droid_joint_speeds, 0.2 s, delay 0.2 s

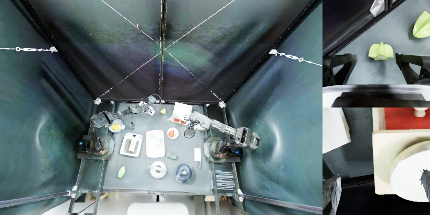R joints -26 -14 16 -13 86 -101, 173 -229 228, 22 -9 -97, 23 97 -4, 63. L joints 37 19 12 25 30 -34, 341 90 64, 47 -26 -85, -60 -80 -9, 63. Camera -218 7 1238, 44 -1 -90, 2 -100 2

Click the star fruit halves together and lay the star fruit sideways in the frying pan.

[-0.03, 0.00, -0.01, 0.03, 0.00, -0.05, 0.01, 0.02, 0.11, -0.03, 0.05, -0.10, -0.05, 0.02]
